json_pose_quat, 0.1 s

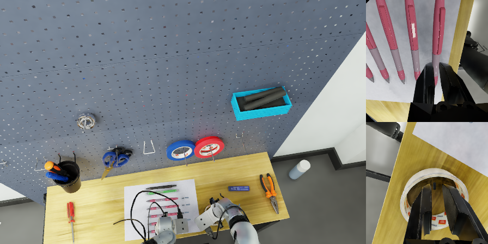R 265 -160 15, 1 20 -98, 86 50 12, 14. L 221 29 22, 7 12 -99, -99 -7 -8, 9. Camera 73 -33 1132, 49 -3 -87, -5 -100 1
{"right": {"position": [0.265, -0.160, 0.015], "rotation": [0.045, -0.490, -0.866, -0.092], "gripper": 0.014}, "left": {"position": [0.221, 0.029, 0.022], "rotation": [0.068, -0.731, 0.679, 0.013], "gripper": 0.009}}

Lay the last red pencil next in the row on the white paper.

{"right": {"position": [0.263, -0.160, 0.011], "rotation": [0.044, -0.484, -0.870, -0.086]}, "left": {"position": [0.219, 0.030, 0.018], "rotation": [0.066, -0.729, 0.681, 0.016], "gripper": 0.000}}
